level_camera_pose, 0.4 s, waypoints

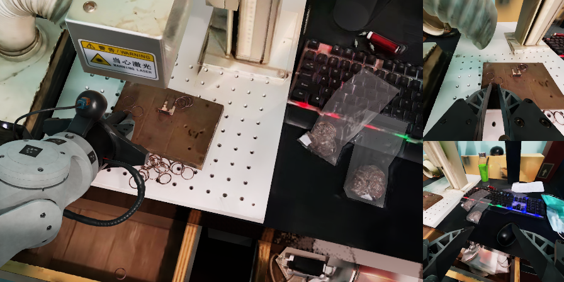R 325 664 180, -7 59 80, 100 5 5, 82. L -131 741 383, 26 67 70, 94 -1 -33, 17. Camera 769, 0 91 42, 100 0 0
R581666295493559580600505505082 L467685346526567570594499467017

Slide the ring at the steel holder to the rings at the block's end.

L466685347525566571594500467032
